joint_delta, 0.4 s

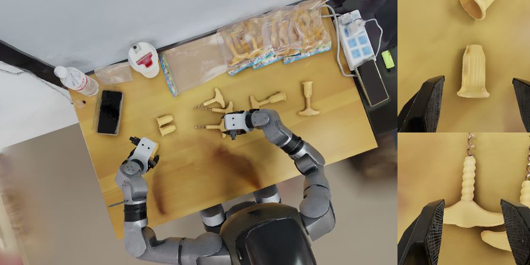R joints -41 -29 27 3 1 41 59, 302 -29 44, 17 67 -72, 97 -25 0, 43. L joints -42 74 -34 5 -31 48 -53, 300 239 66, 28 -32 -91, -74 -68 1, 54. Camera 271 85 978, 4 -2 -100, -33 -94 1

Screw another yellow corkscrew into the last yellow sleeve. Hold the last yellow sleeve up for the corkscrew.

R523524473471517529477501 L500500500500500500500501
